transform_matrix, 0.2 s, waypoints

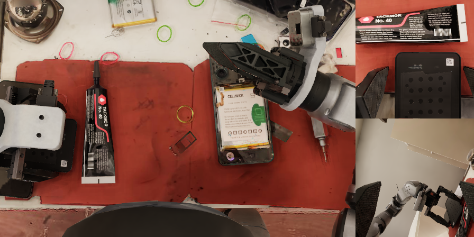R 281 -49 151, 33 91 25, 33 14 -94, 82. L 188 157 28, -4 -50 -87, -100 7 0, 81. Camera 94 -4 695, 19 0 -98, 1 -100 0
right matrix: 0.885 0.326 0.333 0.281 -0.393 0.138 0.909 -0.049 0.250 -0.935 0.250 0.151; gripper: 0.082
left matrix: -0.062 -0.997 -0.041 0.188 -0.864 0.074 -0.498 0.157 0.500 0.005 -0.866 0.028; gripper: 0.081

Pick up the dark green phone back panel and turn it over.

right matrix: 0.885 0.326 0.333 0.281 -0.393 0.139 0.909 -0.050 0.250 -0.935 0.251 0.151
left matrix: -0.064 -0.997 -0.045 0.186 -0.861 0.077 -0.503 0.155 0.505 0.007 -0.863 0.019; gripper: 0.082
